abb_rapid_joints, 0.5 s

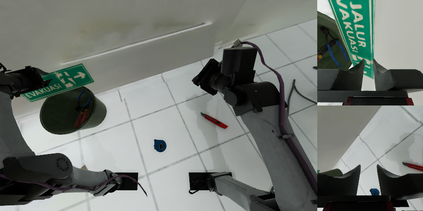R joints 9 88 87 -42 2 38, 407 -147 260, 73 9 -68, -30 -85 -44, 44. L joints 36 108 113 -53 2 -78, 423 488 274, 56 37 -74, 71 25 66, 23. Camera 135 18 696, 36 1 -93, 0 -100 -1
T_ROB_R: MoveAbsJ [9.0,87.6,87.4,-42.5,1.5,37.6], vmax, fine, tool0;
T_ROB_R: g_MoveTo 43.7;
T_ROB_L: MoveAbsJ [36.1,107.8,113.1,-53.4,1.9,-77.5], vmax, fine, tool0;
T_ROB_L: g_MoveTo 22.8;

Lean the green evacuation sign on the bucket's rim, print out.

T_ROB_R: g_MoveTo 44.9;
T_ROB_L: MoveAbsJ [37.4,98.3,94.6,-34.2,5.5,-79.9], vmax, fine, tool0;
T_ROB_L: g_MoveTo 22.5;
